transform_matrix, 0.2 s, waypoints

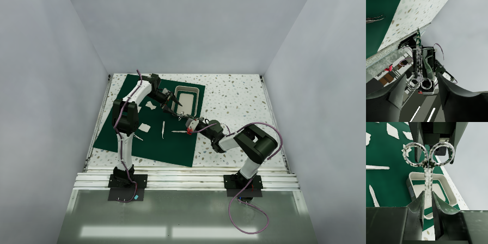R 327 -10 140, 62 79 -2, 60 -46 66, 12. L 354 45 171, -23 -84 -49, 53 -53 66, 54. Camera -167 14 962, 49 0 -87, 1 -100 0
right matrix: -0.506 0.602 0.618 0.327 0.417 -0.456 0.786 -0.010 0.755 0.655 -0.020 0.140; gripper: 0.012
left matrix: 0.813 0.534 -0.234 0.354 0.109 -0.534 -0.838 0.045 -0.572 0.656 -0.492 0.171; gripper: 0.054

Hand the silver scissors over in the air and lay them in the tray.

right matrix: -0.591 0.538 0.601 0.330 0.368 -0.483 0.794 -0.007 0.718 0.690 0.088 0.172; gripper: 0.000
left matrix: 0.804 0.541 -0.247 0.345 0.073 -0.502 -0.862 0.040 -0.590 0.674 -0.443 0.195
